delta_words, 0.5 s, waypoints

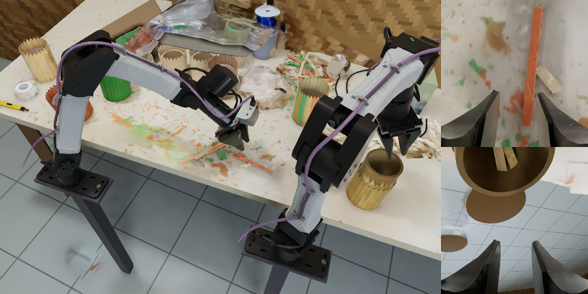R 392 622 480, 25 97 -3, 97 -25 6, 25. L 66 780 630, 74 60 -29, -43 9 -90, 30. Camera 852, 0 79 62, 100 0 0

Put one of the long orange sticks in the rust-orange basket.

R right 0 open 1 L left 1 down 21 near 2 tipnear 1 cw 5 tipleft 1 open 1
